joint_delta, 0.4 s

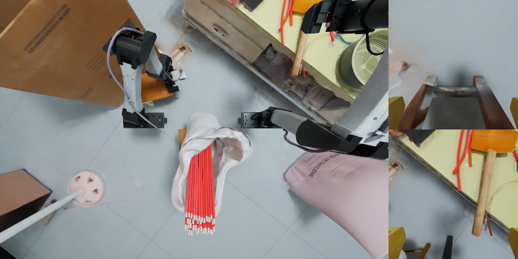R joints -12 76 98 -84 -6 -12, 271 -340 740, 47 1 -88, 2 -100 0, 94. L joints -19 145 43 21 14 55, 254 174 220, 7 -28 -96, -96 -26 1, 94. Camera -3 -1 1176, -6 5 -100, 0 -100 -5

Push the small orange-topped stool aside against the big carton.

L507488487494483500500
